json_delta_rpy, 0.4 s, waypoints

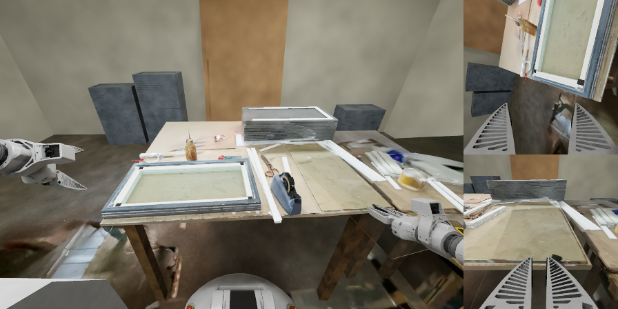R 276 -505 26, 89 9 -44, 10 -99 0, 26. L 269 537 222, 74 7 -67, -64 -23 -73, 119. Base. Camera -234 28 573, 86 1 -51, 1 -100 -1

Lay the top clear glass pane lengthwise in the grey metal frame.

{"right": {"position": {"x": -5.9, "y": 12.1, "z": 16.2}, "rotation": {"roll": -4.6, "pitch": 0.2, "yaw": -2.3}, "grip": 0.22}}
